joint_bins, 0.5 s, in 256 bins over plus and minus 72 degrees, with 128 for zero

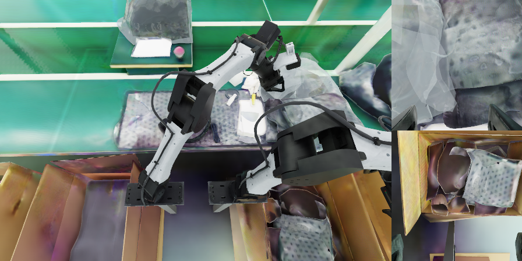R joints -98 92 92 -76 -2 -8, -37 -480 207, 0 -23 -97, -100 -1 0, 97. L joints -44 131 127 -47 35 33, 351 -313 198, -3 -77 -64, -100 1 4, 60. Camera -113 12 701, 47 -2 -88, -2 -100 1

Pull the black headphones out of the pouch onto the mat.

128 128 128 128 128 128 255 128 128 129 127 128 128 155
